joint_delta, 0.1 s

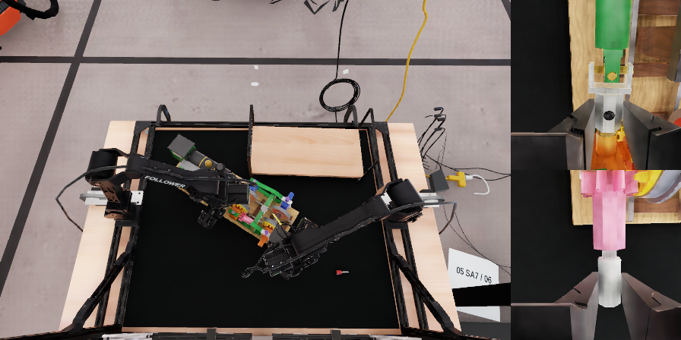R joints 24 118 87 -60 13 55, -119 -98 62, 21 7 -97, 84 -52 15, 15. L joints -1 105 68 -51 -8 -148, 19 124 62, 15 -6 -99, 84 -53 15, 18. Camera -297 6 1043, 41 1 -91, 1 -100 -1

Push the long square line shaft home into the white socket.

R493502504502495492485 L501499499506506500485
